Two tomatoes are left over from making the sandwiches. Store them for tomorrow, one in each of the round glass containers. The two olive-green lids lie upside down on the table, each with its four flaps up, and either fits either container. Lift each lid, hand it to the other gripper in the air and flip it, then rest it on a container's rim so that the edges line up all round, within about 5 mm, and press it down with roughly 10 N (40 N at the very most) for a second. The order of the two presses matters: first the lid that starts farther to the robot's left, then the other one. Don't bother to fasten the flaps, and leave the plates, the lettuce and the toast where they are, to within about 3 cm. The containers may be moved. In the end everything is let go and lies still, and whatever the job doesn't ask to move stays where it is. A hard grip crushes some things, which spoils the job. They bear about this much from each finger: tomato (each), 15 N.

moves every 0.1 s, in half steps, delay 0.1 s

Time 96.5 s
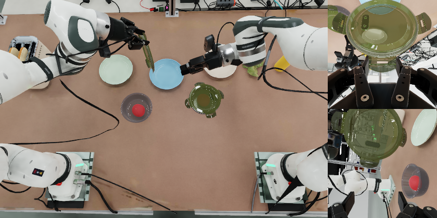C571 R506693360403513478510598517077e614602299 L475667384569567527464499593053e379590267

R448470509468526518500 L520482496
R452476508474520514500 L522482496
R458484508480516510500 L522482494
R464492508486512506500 L520482496
R468496508488510504500 L516486500
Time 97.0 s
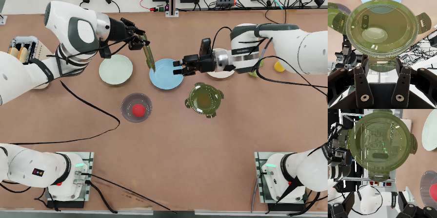C571 R498688360401501488501600504077e612603299 L476667383570566527464500593053e379589266

R470500508492508500500 L510490504
R468500508492506500500 L506494508
R466500510494506498500 L502496508
R466500510494506500500 L502500508
R468500510494506500500 L500502506
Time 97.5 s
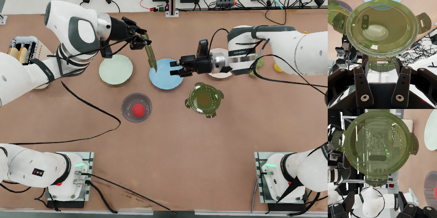C571 R495688359401500489500600502077e611603299 L478665383571565527464500593053e379589266

R474500510494506500500 L500504506
R480502512494506498500 L502504504
R484502512496506498500 L502504502
R486500512496506498500 L504504502
R486500512496504498500 L504504502
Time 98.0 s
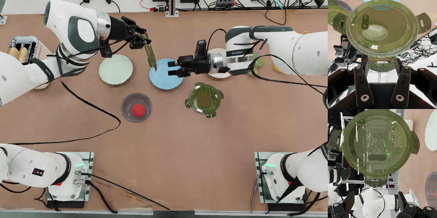C571 R493688359401500489500600502077e611604299 L477665384571565527464500593053e379589266

R486500510496504498500 L502502502
R488500508496504498500 L502502500
R492502506
R498502504
R502502504
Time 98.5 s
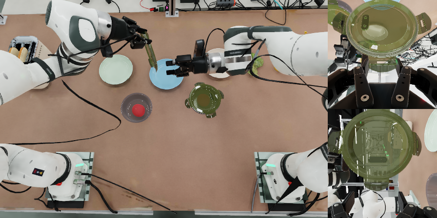C571 R491688360400501491501600500077e610604299 L478665384571565527464500593053e380590267

R504500504
hold
hold
hold
hold
